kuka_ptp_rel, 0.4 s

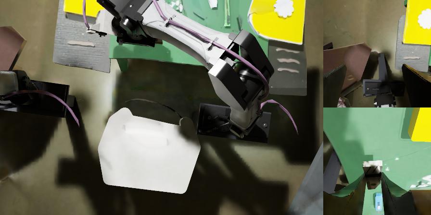R joints 59 117 87 -57 0 -33, 205 -10 554, 3 3 -100, 100 3 3, 23. L joints 12 85 111 -87 4 9, 276 361 833, 50 3 -86, 4 -100 -1, 87. Camera -1 2 1374, 2 -9 -100, 13 -99 9

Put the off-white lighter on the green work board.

R: PTP_REL {A1 0.03, A2 0.34, A3 -0.03, A4 0.02, A5 0.10, A6 -0.14}
R: GRIP(60.7)
